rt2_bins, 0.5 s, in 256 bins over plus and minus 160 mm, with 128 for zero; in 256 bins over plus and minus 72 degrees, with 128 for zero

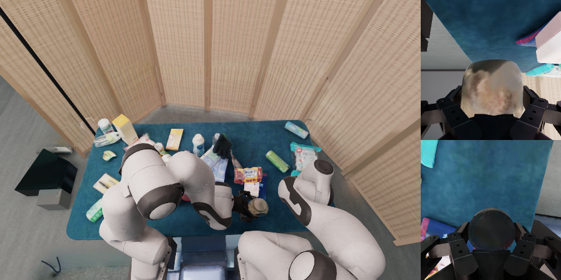R 265 -404 165, 0 0 -100, -97 -25 0, 60. L 209 -232 124, 6 -89 -46, 100 7 0, 75. Camera -112 -15 1210, 53 3 -84, 8 -100 2

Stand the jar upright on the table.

0 123 125 37 128 128 114 134 127 129 77 128 128 128 105
